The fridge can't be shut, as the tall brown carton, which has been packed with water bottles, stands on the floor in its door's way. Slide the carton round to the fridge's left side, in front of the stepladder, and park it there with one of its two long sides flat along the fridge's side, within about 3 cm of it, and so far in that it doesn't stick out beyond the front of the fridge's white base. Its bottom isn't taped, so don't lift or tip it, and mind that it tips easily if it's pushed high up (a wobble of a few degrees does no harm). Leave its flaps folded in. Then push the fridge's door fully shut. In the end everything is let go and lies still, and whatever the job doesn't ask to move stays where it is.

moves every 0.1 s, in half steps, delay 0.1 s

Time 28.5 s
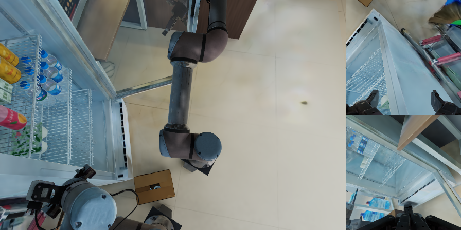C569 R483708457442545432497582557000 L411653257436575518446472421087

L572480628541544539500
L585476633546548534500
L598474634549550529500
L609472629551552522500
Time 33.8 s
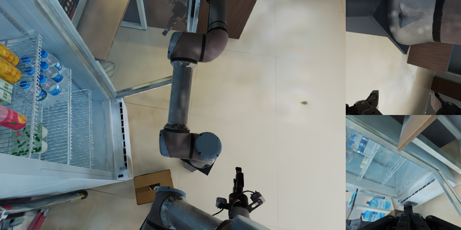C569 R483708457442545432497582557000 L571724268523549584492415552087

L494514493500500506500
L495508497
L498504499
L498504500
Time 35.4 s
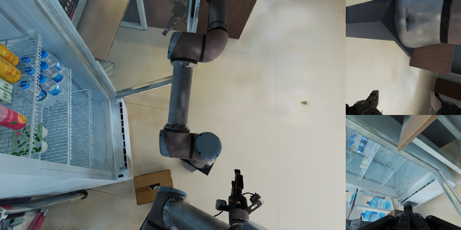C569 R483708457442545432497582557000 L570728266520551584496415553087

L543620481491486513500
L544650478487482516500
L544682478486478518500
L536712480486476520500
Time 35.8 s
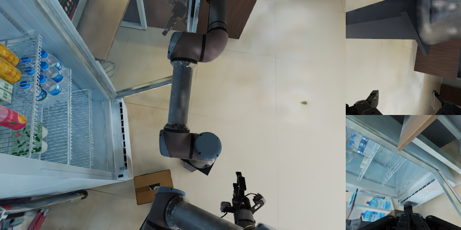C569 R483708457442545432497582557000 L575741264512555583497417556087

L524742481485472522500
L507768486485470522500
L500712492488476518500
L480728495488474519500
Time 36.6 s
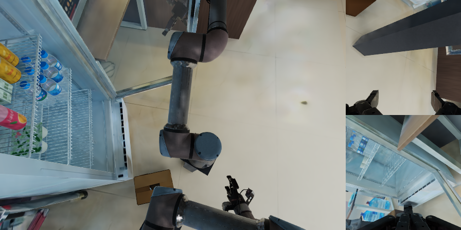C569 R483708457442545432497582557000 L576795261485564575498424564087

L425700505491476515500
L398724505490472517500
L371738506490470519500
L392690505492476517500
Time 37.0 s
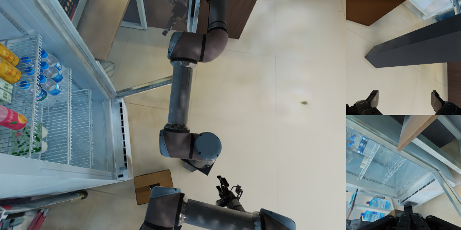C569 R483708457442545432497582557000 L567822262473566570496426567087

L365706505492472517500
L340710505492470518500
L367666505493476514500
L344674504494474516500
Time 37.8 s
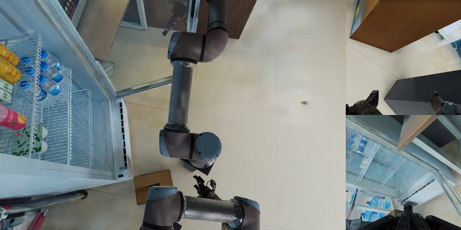C569 R483708457442545432497582557000 L532868262449565557490430571087

L351608497497480511500
L356598495497480511500
L370584494496482509500
L400562495498486509500
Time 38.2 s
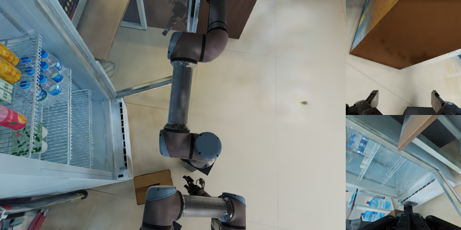C569 R483708457442545432497582557000 L514882262442563551488431571087

L433540496499490504500
L460522498499494504500
L479512499
L490504501
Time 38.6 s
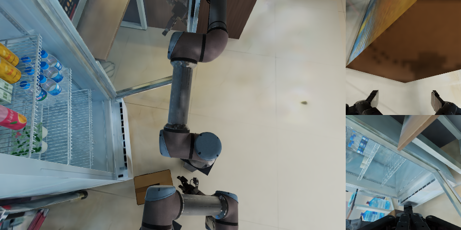C569 R483708457442545432497582557000 L505888262438562548486431571087

L494502500
L496500501
hold
hold
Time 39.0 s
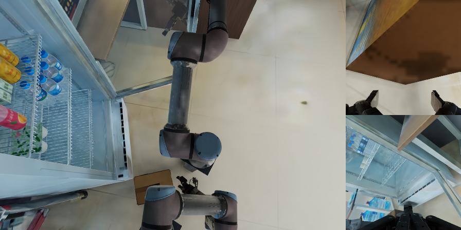C569 R483708457442545432497582557000 L504888261437562548486431571087

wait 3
L490500502499498502500
L477500506497496505500
L465500509496492507500
L457500509496490509500
L452500508495488512500
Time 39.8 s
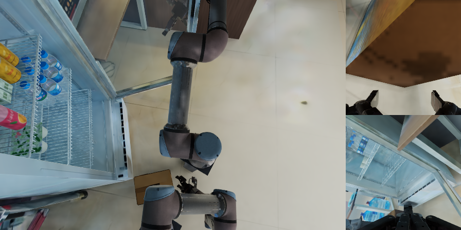C569 R483708457442545432497582557000 L502888262435561546486431571087

L451500508495488512500
L456500505494488510500
L462500504494490508500
L466500503496490507500
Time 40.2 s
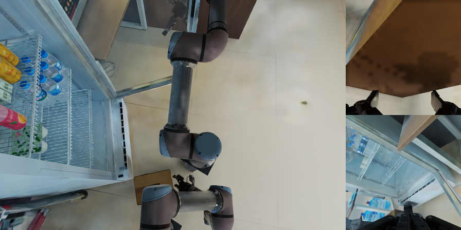C569 R483708457442545432497582557000 L496888263430559541486432572087

L469500502495492505500
L469502502497490505500
L471502501497490505500
L462502497495488505500
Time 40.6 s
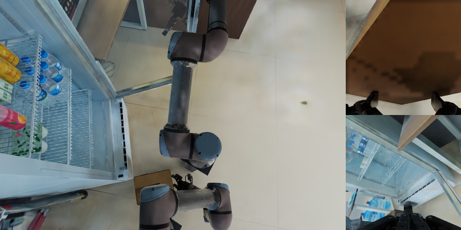C569 R483708457442545432497582557000 L493888264428558538485433573088

L457502492495484505500
L455502487493482506500
L452504481493482506500
L455502476492484508500
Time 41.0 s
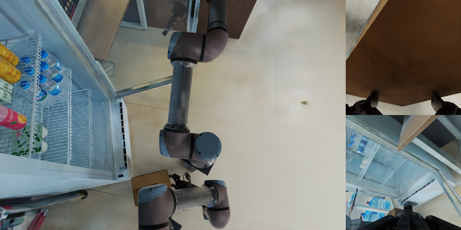C569 R483708457442545432497582557000 L488889263424557532482434573088

L456502472492486508500
L455502470492490510500
L457500468490492511500
L455500470491494513500
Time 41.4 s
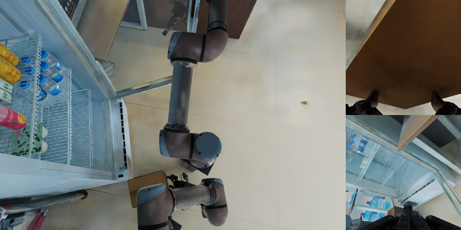C569 R483708457442545432497582557000 L483889260421555526480436574088

L455498470491496513500
L456498474491496513500
L455498478491496513500
L452500483490496511500
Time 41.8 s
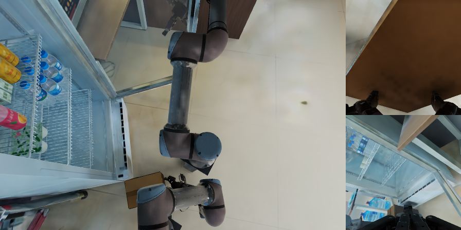C569 R483708457442545432497582557000 L478889257418552522481438576088

L451500486492496510500
L450500488492494508500
L448500490492494508500
L448500490492494508500
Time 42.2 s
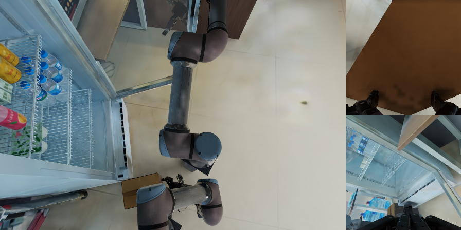C569 R483708457442545432497582557000 L473889255415549519483440578088

L448502490492494508500
L437502487490492509500
L437502487492492508500
L443502488492492508500
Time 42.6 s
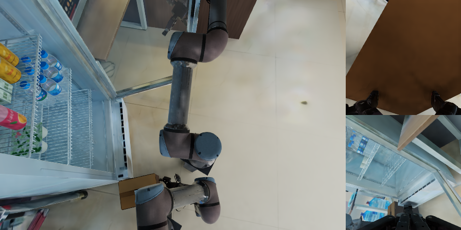C569 R483708457442545432497582557000 L468889254413547516483442579088

L447502487491494506500
L441502486492494508500
L438502485491494506500
L445502485493494506500
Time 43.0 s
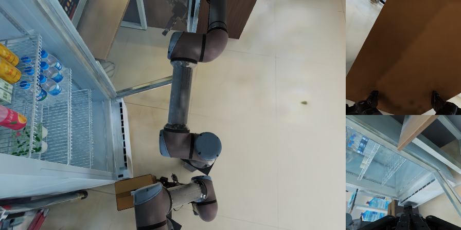C569 R483708457442545432497582557000 L462889253412545512482444581088

L447502487493494506500
L449502486493494506500
L449500486493496506500
L450500488493496504500
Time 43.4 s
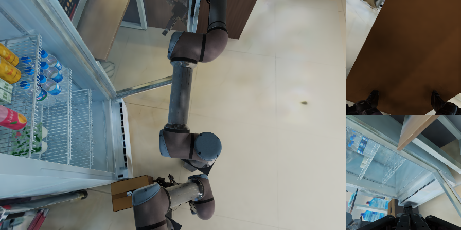C569 R483708457442545432497582557000 L456889252410544509482446582088

L450500488493496504500
L450500488493496504500
L450500488493496504500
L450498490495496503500
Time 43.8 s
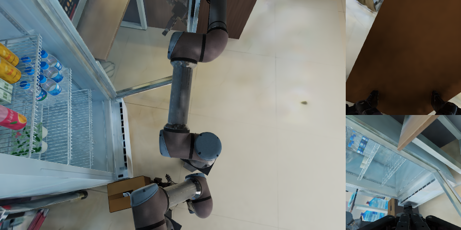C569 R483708457442545432497582557000 L450889250410542506481448583088

L446498489495496503500
L435498488493496504500
L435500488493498504500
L431500487495498503500
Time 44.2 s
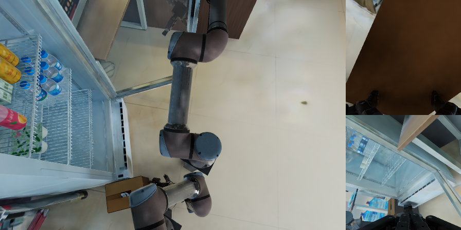C569 R483708457442545432497582557000 L447889250409542504481449584088

L433500486
L441500488
L445500487
L443500488
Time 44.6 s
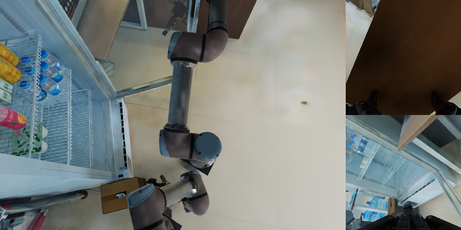C569 R483708457442545432497582557000 L440889249409541503481450585088

L432500484
L432498482498498500500
L440498484
L445498485
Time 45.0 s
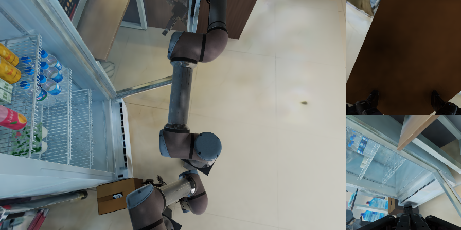C569 R483708457442545432497582557000 L434889247409541503481450585088

L447500487498498500500
L449500486496498501500
L449500486
L450500484494498500500
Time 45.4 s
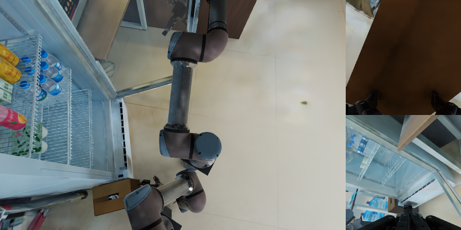C569 R483708457442545432497582557000 L428889246409541502480451585088

L450500484492498500500
L450500482489498499500
L450500484487498497500
L450498484484498496500
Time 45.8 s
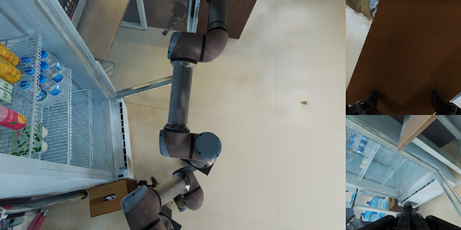C569 R483708457442545432497582557000 L422889244409541500479454586088

L453498485482498494500
L447496485477498491500
L444494483475498492500
L449492484477500491500
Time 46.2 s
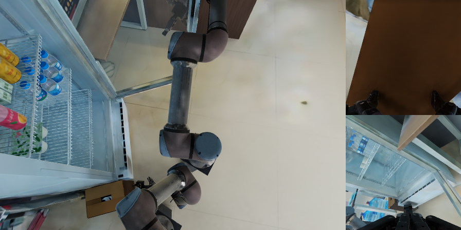C569 R483708457442545432497582557000 L417889242410543496478461589088

L453490485478500493500
L455490485478502493500
L457492484480502495500
L466494488484502496500
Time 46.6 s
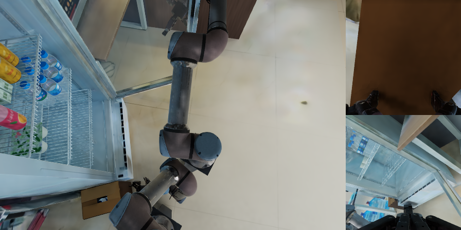C569 R483708457442545432497582557000 L411888240411545492477470593088

L468496488486502495500
L470496487487502497500
L472498487489502497500
L472498487489502497500
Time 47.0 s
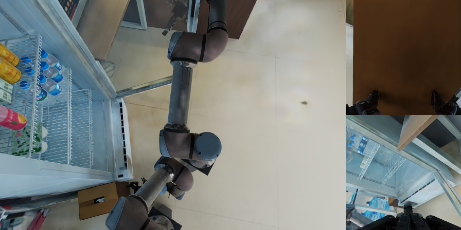C569 R483708457442545432497582557000 L407888239412546490477477594088

L474498488489502499500
L474498488491502498500
L479498489491502498500
L479498491493502498500
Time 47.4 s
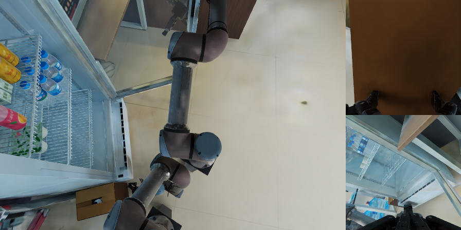C569 R483708457442545432497582557000 L404888237412547488477481596088

L482498492494502500500
L484500494494502500500
L484500494
L486500495
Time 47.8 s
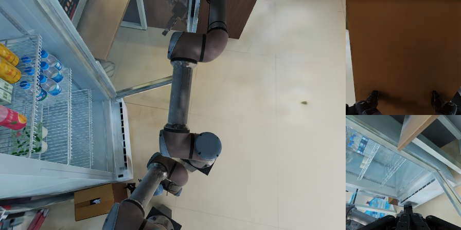C569 R483708457442545432497582557000 L401887236412547488478484596088

L486500495496502499500
L489500497
L491498496
L491498498
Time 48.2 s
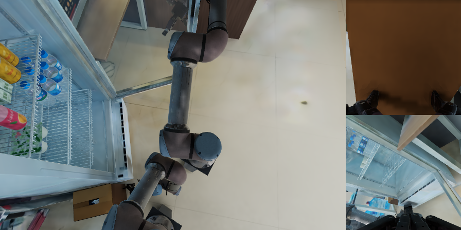C569 R483708457442545432497582557000 L400888235412547487479486597088

L493498498
L493498498498500500500
L493498498
L493498498
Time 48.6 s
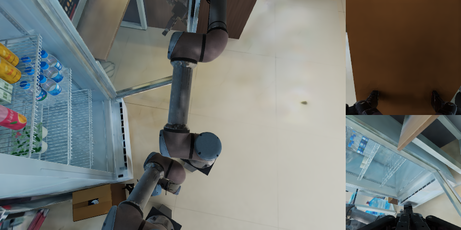C569 R483708457442545432497582557000 L399887235412547487479487597088

L493498498498502500500
L493500498
L493500498498502500500
L493498498
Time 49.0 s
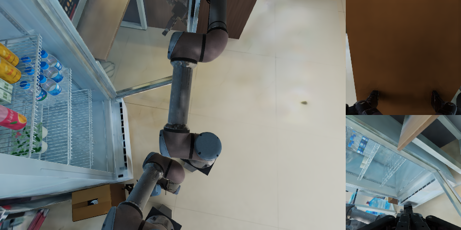C569 R483708457442545432497582557000 L398887235412546487479488597088

L493498498496502501500
L493498498
L496498499
hold
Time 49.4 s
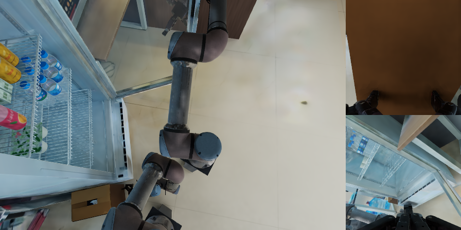C569 R483708457442545432497582557000 L397887234412546487480489597088

hold
L498500500
L500500500
hold
L502500501
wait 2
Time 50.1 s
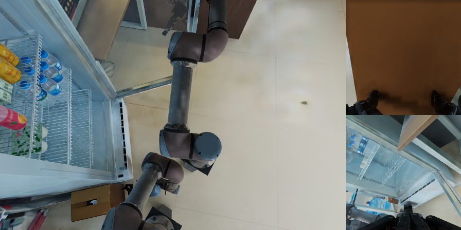C569 R483708457442545432497582557000 L397887234412546487480490597088

hold
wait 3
L506496500498498500500
L513490501499494502500
L530478505498488507500
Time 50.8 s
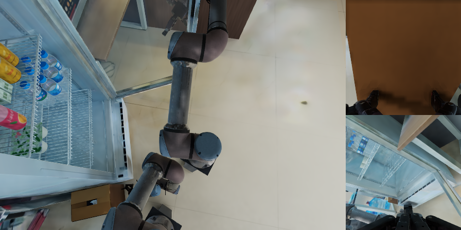C569 R483708457442545432497582557000 L397887234412546487480490597088

L545466507499482511500
L565454510498480515500
L577444511499480519500
L578440515500492525500
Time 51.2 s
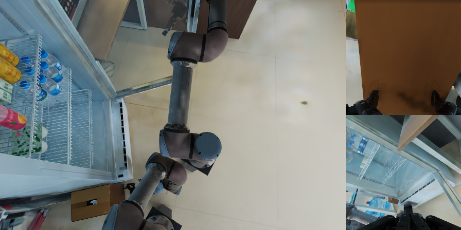C569 R483708457442545432497582557000 L402883235412542481474490596088

L575442518501502527500
L566448514501512529500
L555456513501520527500
L548460510503524526500
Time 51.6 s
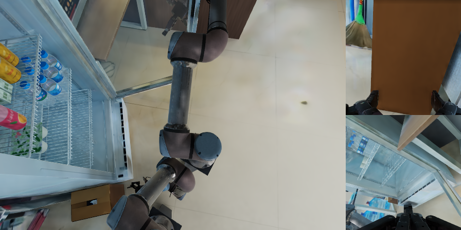C569 R483708457442545432497582557000 L411877237408533480475487596088

L544464510503524526500
L540466511502518522500
L538468511501512518500
L529476509501508512500
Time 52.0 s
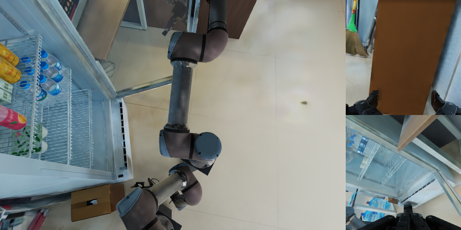C569 R483708457442545432497582557000 L417872238403523489485485598088

L520484507500504508500
L511492503
L505496503
hold
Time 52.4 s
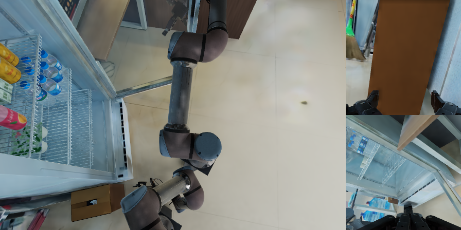C569 R483708457442545432497582557000 L420870239402519491488484598088

hold
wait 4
R499498496498498500500
R498494490497498503500
R499486480494496510500
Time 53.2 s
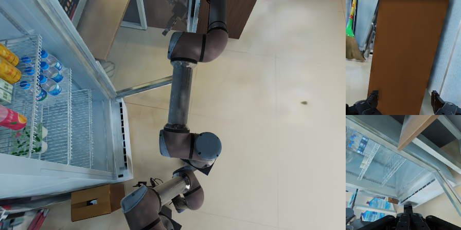C569 R483708457442545432497582557000 L420870239402519491488484598088

R498482469491494515500
R501476463490494519500
R504474460488494519500
R508472459491494521500
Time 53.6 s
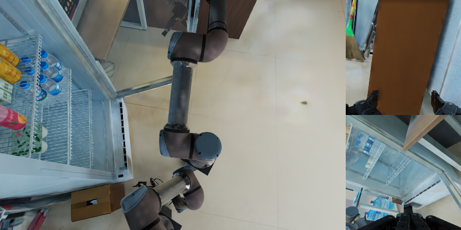C569 R482706453441540430491583555000 L420870239402519491488484598088

R512468460493496520500
R516462457497496519500
R521454453499496521500
R524452447503496522500
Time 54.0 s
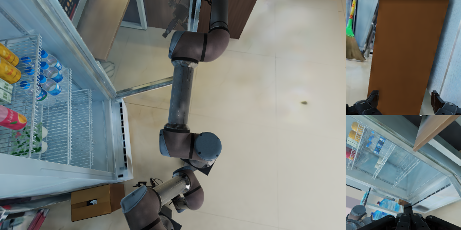C569 R483703449439532427483584551000 L420870239402519491488484598088

R524448440506496523500
R523440428511496526500
R521436418516496529500
R518430409524498529500
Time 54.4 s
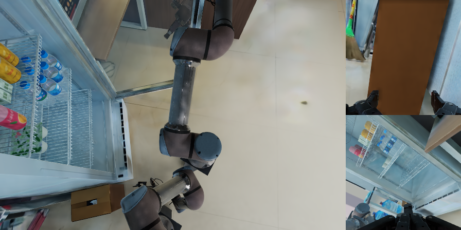C569 R486698442438527427474581552000 L420870239402519491488484598088

R514426400529498532500
R511424396537498532500
R510424392541498531500
R507424391545496530500
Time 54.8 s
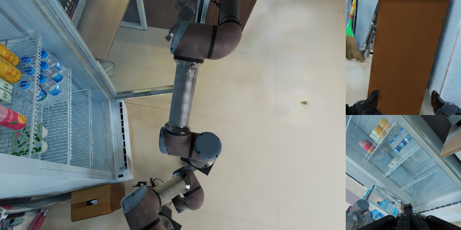C569 R488690430435527429463571560000 L420870239402519491488484598088

R507424391549494529500
R507424389552492526500
R505424389554488526500
R503426390553486524500
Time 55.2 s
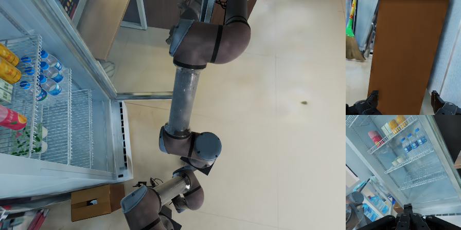C569 R489681417433532433454553572000 L420870239402519491488484598088

R502426388555484523500
R501426388555482521500
R499426389557480521500
R499426389556478519500
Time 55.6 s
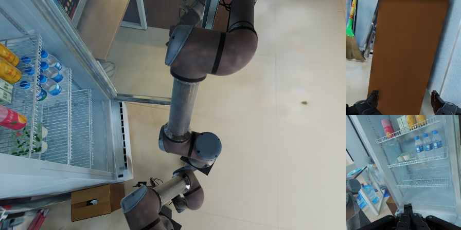C569 R489672404433540437445531578000 L420870239402519491488484598088

R497426389556478519500
R495428390556478517500
R493428390555476515500
R487430394555476513500
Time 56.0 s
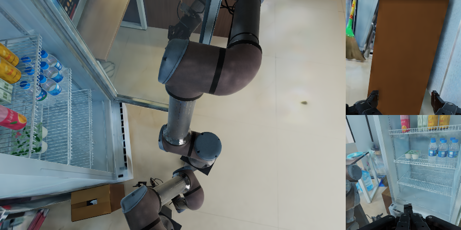C569 R489663391435549442437508577000 L420870239402519491488484598088

R484432397552476511500
R477434403552476510500
R472436408550476508500
R464438416549476506500
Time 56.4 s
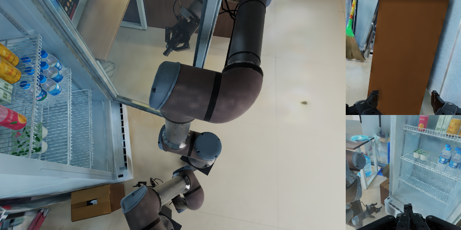C569 R487655379438558447430488570000 L420870239402519491488484598088

R458440422547474505500
R449442430544474503500
R443442436544474501500
R435442446539476498500
